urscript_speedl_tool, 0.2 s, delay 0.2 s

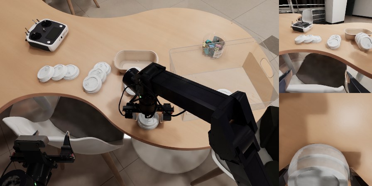R 1 686 349, 0 100 0, 100 0 -8, 87. L -290 575 246, 2 17 98, 100 5 -3, 88. Camera 699, -4 83 56, 100 5 0

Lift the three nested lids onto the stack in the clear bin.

speedl(in_tool([0.001, -0.001, -0.003, 0.01, 0.02, 0.01]), a=5) # right
rq_move(63) # right
speedl(in_tool([0.000, 0.000, 0.000, 0.00, 0.00, 0.00]), a=5) # left
rq_move(0) # left
